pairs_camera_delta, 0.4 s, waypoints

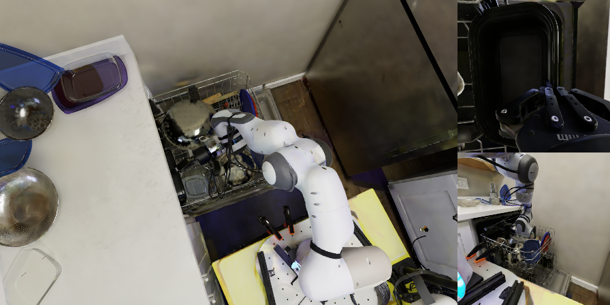R -230 84 1306, -84 50 -20, 9 -24 -97, 3. Camera 1160, 0 -19 -98

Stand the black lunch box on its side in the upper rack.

position x=-5 y=+2 z=+23 rotation rx=+0.2 ry=+1.6 rz=-0.8 grip=-3
